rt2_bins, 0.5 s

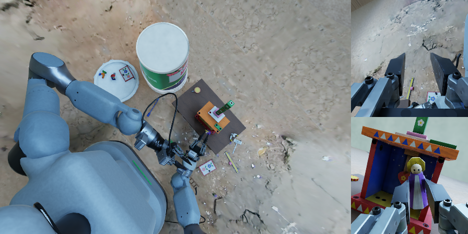R 431 -66 229, 92 34 17, 28 -90 33, 20. L 250 -100 437, 19 -93 -31, -91 -6 -40, 31. Camera 274 3 1205, 9 11 -99, 77 -64 0

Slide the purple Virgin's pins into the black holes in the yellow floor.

0 153 172 127 172 168 99 255 136 135 141 102 180 163 175
